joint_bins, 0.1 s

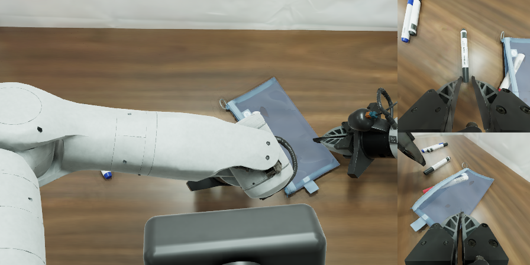R joints -99 -49 93 -93 -1 14 67, 379 -235 32, 33 63 -70, 89 -46 0, 0. L joints 19 -79 15 -100 -143 -37 86, 333 -25 49, 29 17 -94, 49 -87 0, 25. Camera -5 27 966, 41 -3 -91, -8 -100 0

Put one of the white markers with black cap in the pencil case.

128 128 128 128 128 128 128 0 130 127 129 131 129 128 126 79
